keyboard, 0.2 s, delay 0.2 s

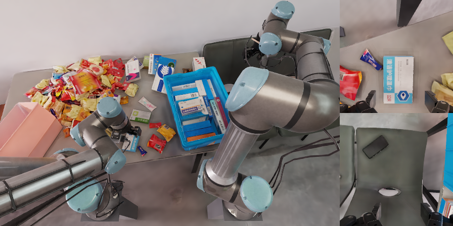R 400 770 753, -3 98 17, -98 1 -21, 66. L -220 902 404, 2 99 11, -99 0 17, 80. Camera 993, -2 87 50, 100 2 0

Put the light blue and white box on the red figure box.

R> x1 L> x1
